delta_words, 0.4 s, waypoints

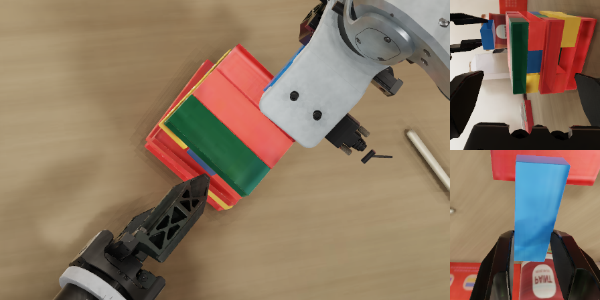R 262 576 184, 13 98 12, -78 2 62, 27. L 154 628 65, 63 21 75, -13 98 -17, 82. Camera 703, 29 94 16, 96 -29 0

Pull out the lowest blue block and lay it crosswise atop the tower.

R left 29 down 1 near 25 tipaway 0 close 3 L open 1
